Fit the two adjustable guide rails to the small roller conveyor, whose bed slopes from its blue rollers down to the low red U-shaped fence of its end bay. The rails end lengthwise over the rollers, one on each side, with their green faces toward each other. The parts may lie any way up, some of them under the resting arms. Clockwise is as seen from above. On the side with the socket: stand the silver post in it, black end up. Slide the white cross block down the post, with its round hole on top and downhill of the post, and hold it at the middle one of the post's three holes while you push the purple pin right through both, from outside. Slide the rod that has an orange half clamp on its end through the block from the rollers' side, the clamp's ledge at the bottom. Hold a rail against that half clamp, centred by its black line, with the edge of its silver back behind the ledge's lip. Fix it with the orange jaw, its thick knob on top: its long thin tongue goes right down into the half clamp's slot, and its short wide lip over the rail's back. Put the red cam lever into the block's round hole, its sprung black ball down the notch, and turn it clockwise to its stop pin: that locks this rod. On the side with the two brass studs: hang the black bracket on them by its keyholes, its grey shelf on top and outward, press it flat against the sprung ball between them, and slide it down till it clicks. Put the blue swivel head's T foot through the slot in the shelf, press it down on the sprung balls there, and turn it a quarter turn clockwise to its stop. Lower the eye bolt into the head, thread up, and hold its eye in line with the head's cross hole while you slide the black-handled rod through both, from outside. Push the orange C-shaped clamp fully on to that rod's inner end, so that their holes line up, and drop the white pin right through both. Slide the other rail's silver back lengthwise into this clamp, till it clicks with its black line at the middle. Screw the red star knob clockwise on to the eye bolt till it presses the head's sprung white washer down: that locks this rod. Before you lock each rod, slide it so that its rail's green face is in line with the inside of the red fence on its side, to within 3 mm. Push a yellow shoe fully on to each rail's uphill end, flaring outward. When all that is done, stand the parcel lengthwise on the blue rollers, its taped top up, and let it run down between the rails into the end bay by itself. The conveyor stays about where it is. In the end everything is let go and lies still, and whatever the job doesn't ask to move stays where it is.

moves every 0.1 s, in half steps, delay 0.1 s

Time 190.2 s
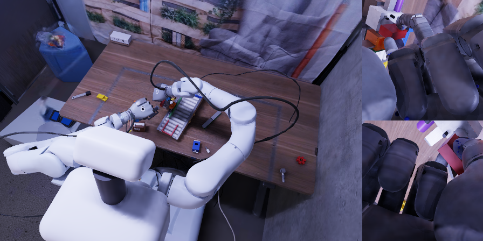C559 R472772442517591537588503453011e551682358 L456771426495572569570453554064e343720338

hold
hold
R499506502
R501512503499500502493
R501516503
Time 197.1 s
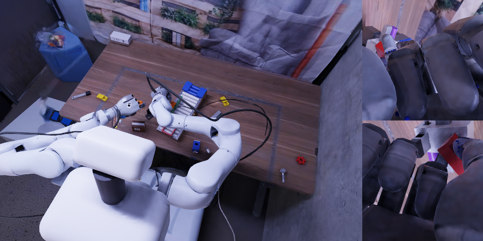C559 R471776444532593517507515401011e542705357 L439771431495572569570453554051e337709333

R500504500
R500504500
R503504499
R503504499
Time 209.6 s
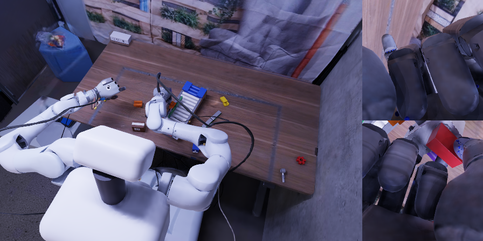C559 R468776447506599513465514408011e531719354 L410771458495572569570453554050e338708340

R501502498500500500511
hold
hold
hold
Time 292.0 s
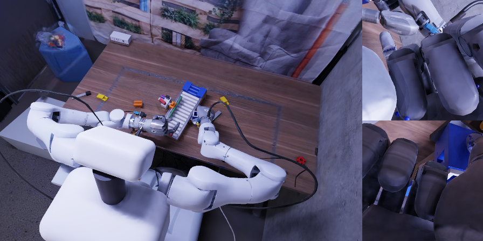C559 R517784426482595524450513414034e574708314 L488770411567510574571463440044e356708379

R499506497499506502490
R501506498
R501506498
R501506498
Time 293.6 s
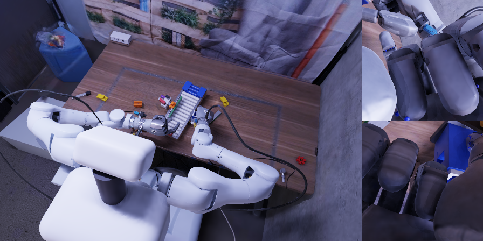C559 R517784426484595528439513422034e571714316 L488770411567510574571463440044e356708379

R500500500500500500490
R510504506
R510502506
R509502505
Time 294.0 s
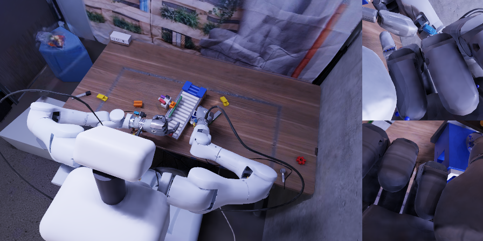C559 R517784426484594529437513423034e570716317 L488770411567510574571463440044e356708379

R510502503
R510502503
R508502502500508500490
R508502502500514500490
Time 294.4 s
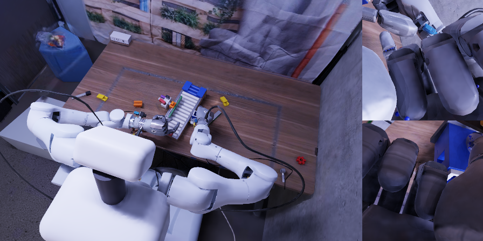C559 R517784426483594529437512423034e569716317 L488770411567510574571463440044e356708379

R508502502500516500490
R508502502500516500490
R508502502502516501490
R510502503502514501490
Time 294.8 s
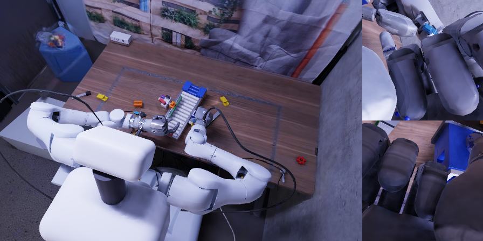C559 R517784426486594531430512430034e565721318 L488770411567510574571463440044e356708379

R510502503500512500490
R508502502500512500490
R510502503500508500490
R510502503
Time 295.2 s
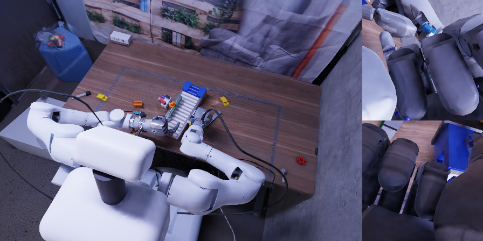C559 R517784426487594532425512435034e562726319 L488770411567510574571463440044e356708379

R510502503
R510502503
R510502503
R510502503
R510502503
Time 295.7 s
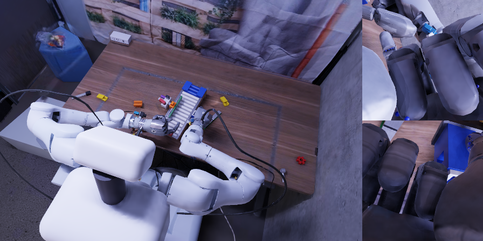C559 R517784426487594532425512435034e561726319 L488770411567510574571463440044e356708379

R510502503
R510502503
R510502503
R510502503
R510502503
R510502503
R510502503500502500517
R510502503500502500517
R510502503500502500514
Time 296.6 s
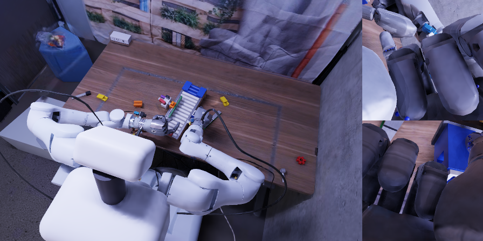C559 R517785426487594532425512435038e561726319 L488770411567510574571463440044e356708379

R505500503
R503498502
hold
hold
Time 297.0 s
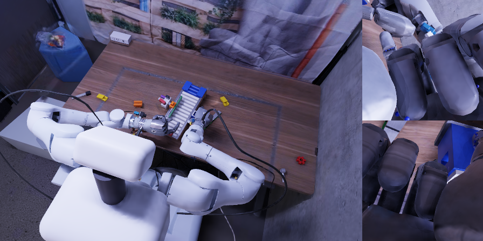C559 R518785426487594532424512436045e561726319 L488770411567510574571463440044e356708379

R503494502
R503490499
R503482499
R502474501e521456532
R502466501e524446539
R504454505
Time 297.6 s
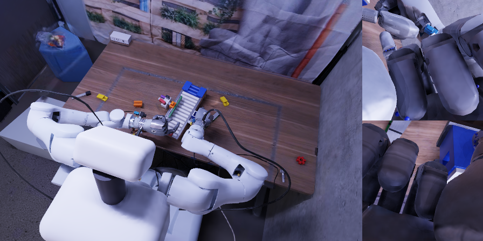C559 R518783425487594531424510436045e564722321 L488770411567510574571463440044e356708379

R501468505
R501488503
R499496502
R499496502
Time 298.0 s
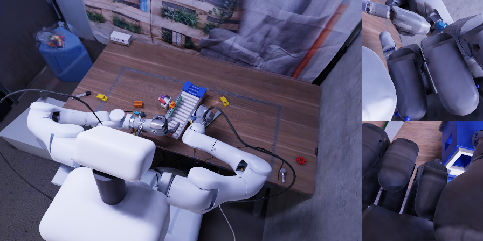C559 R519779425488594532424512436045e566717324 L488770411567510574571463440044e356708379

R499496502
R499496502
R499496502
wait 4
L493494521499496502500
L486486540497490501500
L480476560497484501500
L478474566497482501500
L484478553497486501500
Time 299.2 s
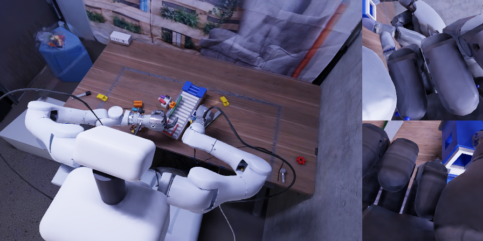C559 R519779425488594532424512436045e566717324 L485768419561513578576462447044e355706379

L484476553497486501500
L480474560496484502500
L477472568496482502500
L475470568497482501500
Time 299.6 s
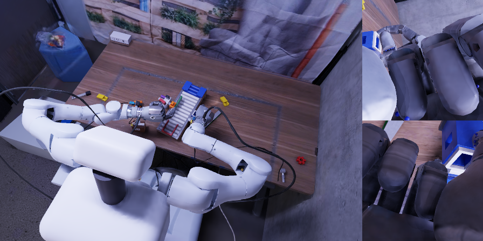C559 R519778425488594532424512436045e566717324 L481764430551517584582461458044e353702379

L475470568497482501500
L473472567495480501500
L472472565496480500500
L471470564496482500500
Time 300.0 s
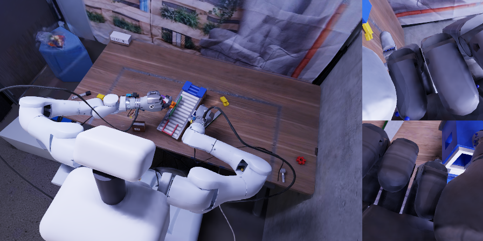C559 R519778425488594532424512436045e566717324 L475759443539521590587460471044e352698379

L471474564495482501500
L467472566495480501500
L466472564494480499500
L464472563494480499500
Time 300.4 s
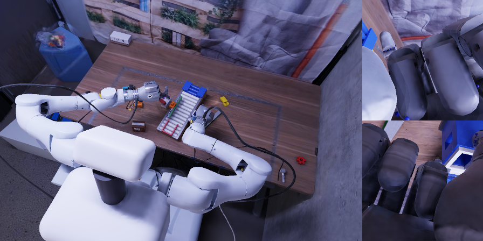C559 R519778425488594532424512436045e566717324 L469755456526526593590460486044e351695379

L461474561494480499500
L458474561494478499500
L456476560491478500500
L455478559491478500500
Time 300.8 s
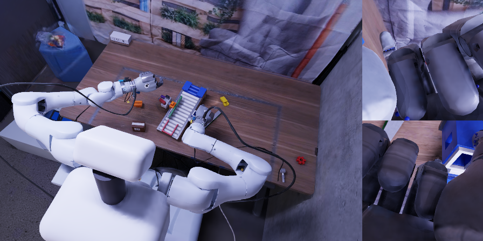C559 R519778425488594532424512436045e566717324 L461752467512532594591458502044e350692379

L450476559492478498500
L450478555490480497500
L447480553490478497500
L443480551490478497500e493496492
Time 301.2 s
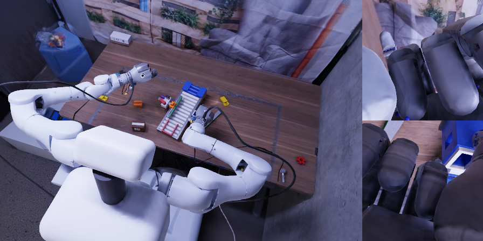C559 R519778425488594532424512436045e566717324 L451749478499540592589458519044e349689378

L444482546490480497500e493496492
L439486543490478494500
L435490541488476493500
L440490537489478496500
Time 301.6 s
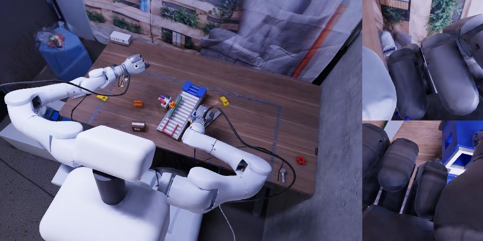C559 R519778425488594532424512436045e566717324 L440746486487548587583457536044e348688377

L441488535489480496500
L436486535488478493500
L441488531490480494500
L438490527489480491500
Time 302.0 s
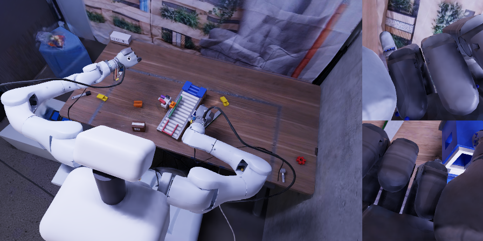C559 R519778425488594532424512436045e566717324 L428746493476557579574458553044e347685376

L435492525485478489500
L440492524490482494500
L448490519492484493500
L446496513490482490500
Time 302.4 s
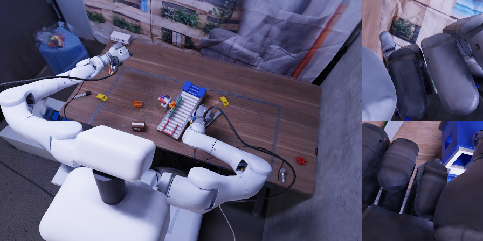C559 R519778425488594532424512436045e566717324 L417745496470564571565459564044e346684375

L442498513487482490500
L445502508489484491500
L440508500485482489500
L432512498483478486500
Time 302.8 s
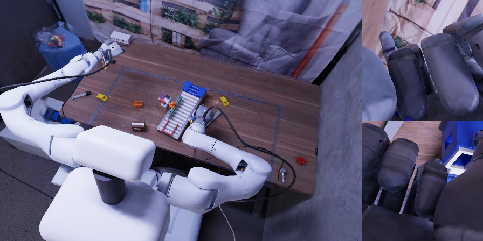C559 R519778425488594532424512436045e566717324 L408744499468572562554460575044e344685372

L425516494484478484500
L424516489482478483500
L449514489487486490500
L450516487488486489500
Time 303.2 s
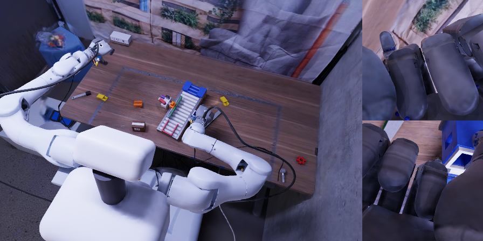C559 R519778425488594532424512436045e566717324 L393746498469583546536465587044e343687367

L442518481485482482500e492512474
L448516486489484487500
L451524481489486487500
L444530477488482481500
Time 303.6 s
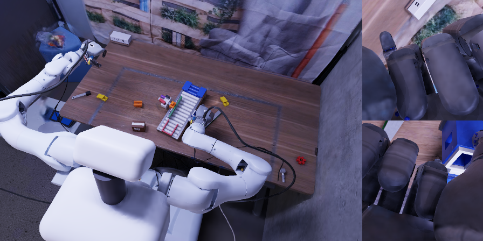C559 R519778425488594532424512436045e566717324 L384748495474590536523470592044e341688364

L445524483489484487500
L447532476489486487500e494538474
L446536474489484482500e493556468
L448536477490484481500
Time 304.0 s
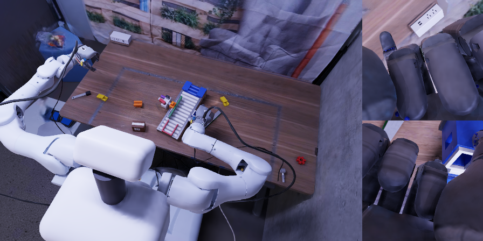C559 R519778425488594532424512436045e566717324 L376752491479594528513475596044e340690360

L452540475490486481500
L449540473491484479500e501558470
L449544473492484482500e503564470
L453546473494484478500
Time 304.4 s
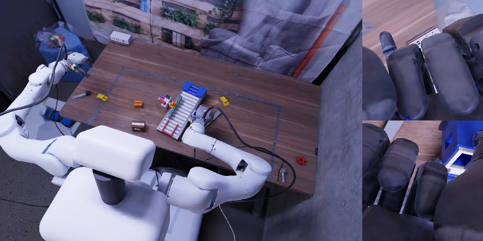C559 R519778425488594532424512436045e566717324 L365760486489597519500480598044e340699355

L455546474494484478500
L452552471493484480500
L453556469493486480500
L455556470495486481500
